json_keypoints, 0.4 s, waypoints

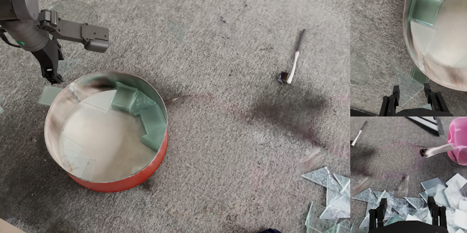R 476 -321 147, 79 23 -56, 27 -96 -2, 72. L 414 442 131, 16 6 -99, -84 -51 -16, 46. Camera 135 10 826, 38 20 -90, 46 -89 0
{"right": {"points": [380.4, -348.7, 214.6, 463.3, -276.7, 147.7, 488.0, -365.8, 146.3]}, "left": {"points": [394.7, 435.3, 249.6, 385.8, 425.5, 125.9, 441.2, 459.3, 136.7]}}

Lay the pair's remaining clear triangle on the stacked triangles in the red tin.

{"left": {"points": [375.8, 345.1, 223.8, 400.6, 350.6, 106.1, 414.1, 364.4, 111.3]}}
